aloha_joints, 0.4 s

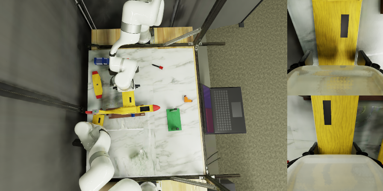R joints -13 3 -50 0 50 160, 108 -118 118, -1 -6 -100, 100 7 -1, 76. L joints 40 28 -65 -2 37 230, 336 130 10, 0 0 -100, -99 16 0, 88. Camera 16 134 1284, -1 -17 -98, -100 3 0
[0.699, 0.492, -1.134, -0.038, 0.647, 4.018, 0.99, -0.234, 0.044, -0.865, 0.003, 0.876, 2.801, 0.86]

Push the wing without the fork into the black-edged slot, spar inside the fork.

[0.699, 0.503, -1.133, -0.039, 0.636, 4.019, 1.00, -0.234, 0.044, -0.865, 0.003, 0.876, 2.801, 0.40]
